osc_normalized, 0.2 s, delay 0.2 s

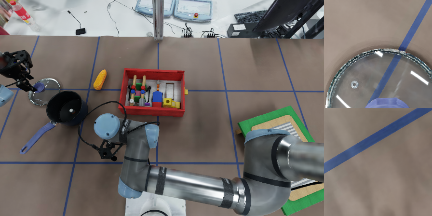R 305 141 29, 0 0 -100, 51 86 0, 37. L 585 633 92, 0 0 -100, -87 -49 0, 76. Camera 188 -20 788, 36 -1 -93, 0 -100 1

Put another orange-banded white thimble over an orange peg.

[0.000, 0.000, -0.002, 0.000, 0.000, 0.000, 0.15, 0.000, 0.000, 0.000, 0.000, 0.000, 0.000, -0.74]
